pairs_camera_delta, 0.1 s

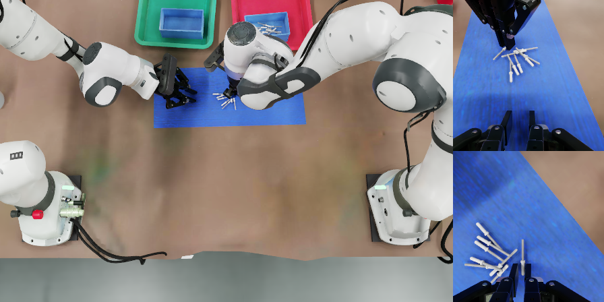R 40 -193 1315, 1 25 97, 62 -76 19, 12. L -111 -176 1316, 70 23 67, -11 97 -22, 24. Camera 1257, -1 -23 -97

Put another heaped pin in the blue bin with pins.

R: position x=-2 y=-2 z=+4 rotation rx=+1.2 ry=+0.4 rz=+0.5 grip=+1 | L: position x=-1 y=+0 z=+2 rotation rx=-0.3 ry=-0.3 rz=-0.1 grip=+1
